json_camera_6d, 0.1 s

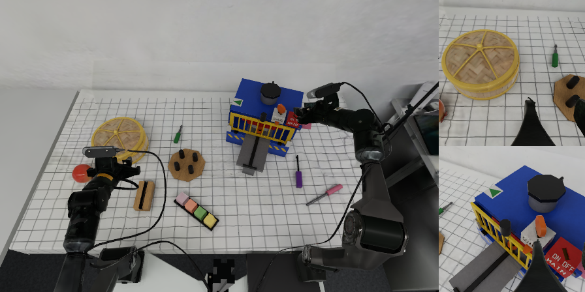R 271 -123 773, -40 -31 86, 89 -36 28, 38. L -305 46 740, -5 -36 93, 100 -2 5, 40. Camera 910, 2 -55 -84
{"right": {"position": [0.271, -0.123, 0.773], "rotation": [-0.226, -0.877, -0.424, 0.889, -0.363, 0.278], "gripper": 0.038}, "left": {"position": [-0.305, 0.046, 0.740], "rotation": [-0.004, -0.932, -0.361, 0.999, -0.023, 0.048], "gripper": 0.040}}

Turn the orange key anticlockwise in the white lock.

{"right": {"position": [0.281, -0.111, 0.750], "rotation": [-0.213, -0.894, -0.395, 0.910, -0.329, 0.253], "gripper": 0.038}, "left": {"position": [-0.305, 0.046, 0.740], "rotation": [-0.003, -0.933, -0.361, 0.999, -0.022, 0.049], "gripper": 0.040}}
